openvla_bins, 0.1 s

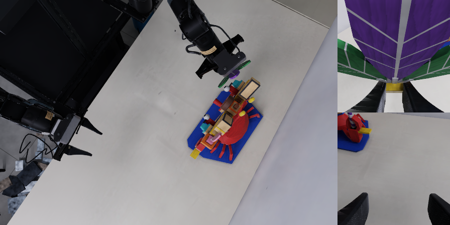R -232 91 733, 72 46 52, -41 89 -22, 62. L 188 -138 766, 56 34 76, -73 64 25, 20. Camera 964, 0 -21 -98

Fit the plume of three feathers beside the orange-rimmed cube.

128 128 128 128 128 128 162 128 134 119 116 123 123 0
